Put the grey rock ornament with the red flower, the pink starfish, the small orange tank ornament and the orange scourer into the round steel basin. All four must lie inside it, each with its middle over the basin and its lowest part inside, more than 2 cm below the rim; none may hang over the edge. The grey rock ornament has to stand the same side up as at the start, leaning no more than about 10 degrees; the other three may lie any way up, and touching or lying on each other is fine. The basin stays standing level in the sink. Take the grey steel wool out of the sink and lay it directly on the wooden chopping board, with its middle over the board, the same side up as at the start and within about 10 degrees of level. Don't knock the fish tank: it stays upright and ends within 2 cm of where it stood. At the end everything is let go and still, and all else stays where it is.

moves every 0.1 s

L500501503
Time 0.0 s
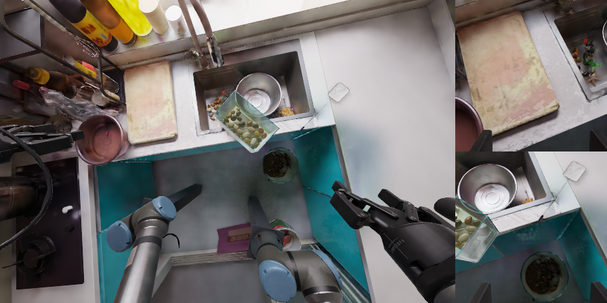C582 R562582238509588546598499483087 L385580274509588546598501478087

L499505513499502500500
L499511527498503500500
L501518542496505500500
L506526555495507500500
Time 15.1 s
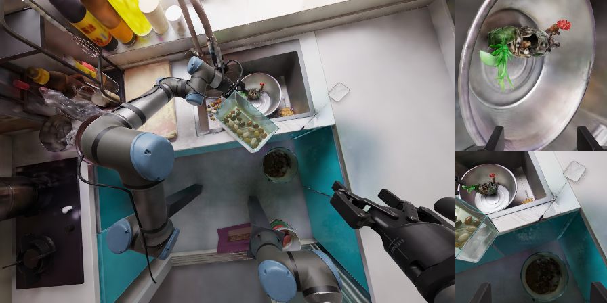C582 R562582238509588546598499483087 L504692347570571490571432516068

L479510483478478510500
L480509483479478509500
L481508483480479509500
L482507484482480509500
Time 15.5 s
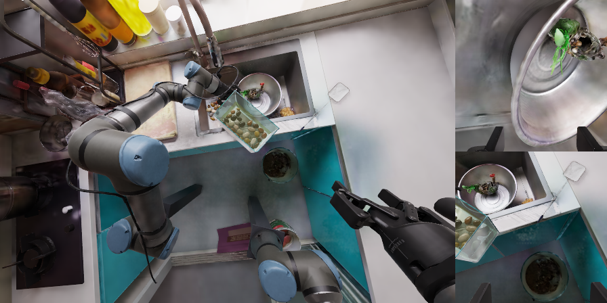C582 R562582238509588546598499483087 L496695341563576489569450551068

L483506485484482508500
L485506486486483507500
L487504488488485506500
L489504490490488506500
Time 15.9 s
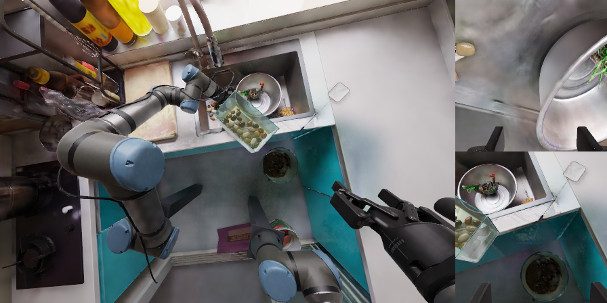C582 R562582238509588546598499483087 L491697336558580488561467572068

L492503493493492504500
L495502495496495502500
L498500498
hold
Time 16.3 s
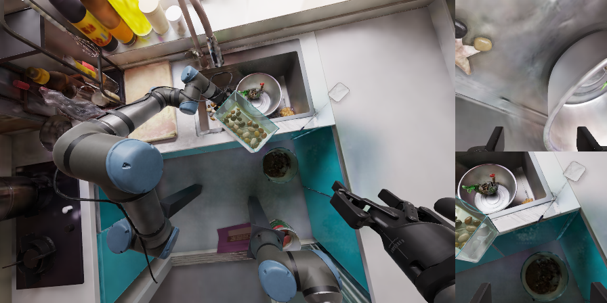C582 R562582238509588546598499483087 L489698334557581488557472578068

hold
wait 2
L498506497499498503500
L492522488496494509500
L485541475492487518500
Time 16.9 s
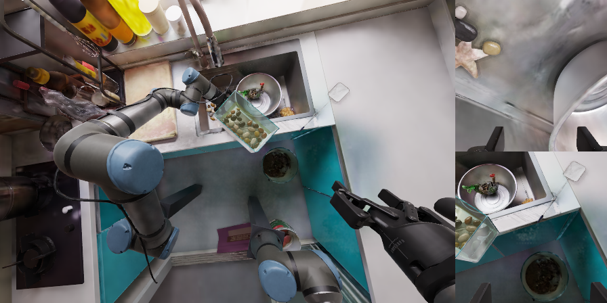C582 R562582238509588546598499483087 L487702332551585488555478581068

L478553466491482524500
L474555463492479525500
L475546468495481522500
L482531478497486515500
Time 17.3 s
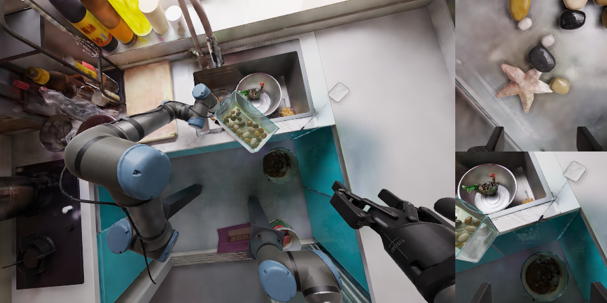C582 R562582238509588546598499483087 L478719321527596491537498593068

L492515489499494507500
L498506495
L501502497
L501502498
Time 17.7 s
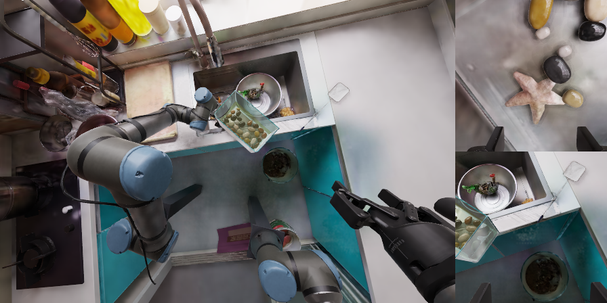C582 R562582238509588546598499483087 L477721319524597492534500594068

L501502498
L501502498
L500502499
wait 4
L503511499
L508532497500499500500
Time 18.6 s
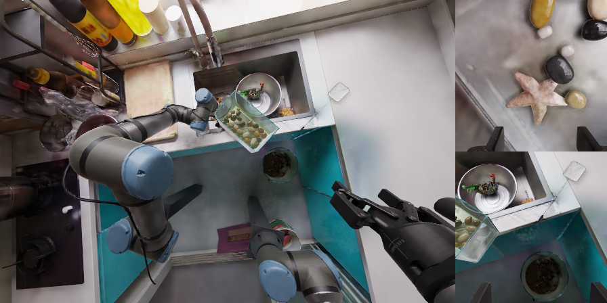C582 R562582238509588546598499483087 L477724319524597491534500594068

L511540496500498500500
L508526498
L503507500
hold
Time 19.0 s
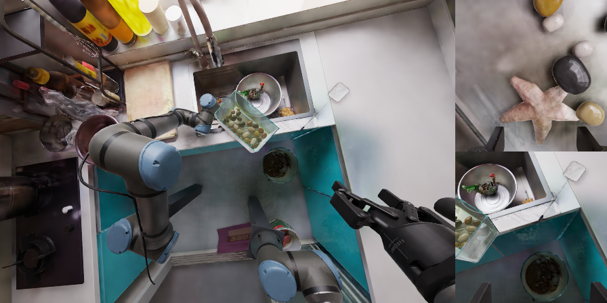C582 R562582238509588546598499483087 L479733318524597492532500595068

hold
hold
L500499501500500500460
L500499501500500500460
L500499501500500500460
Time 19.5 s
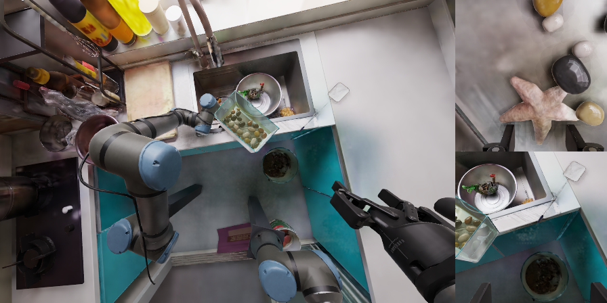C582 R562582238509588546598499483087 L479733318524597491532500595042

L500500500500500500460
L500500500500500500465
L500500500500500500475
L500500500500500500485
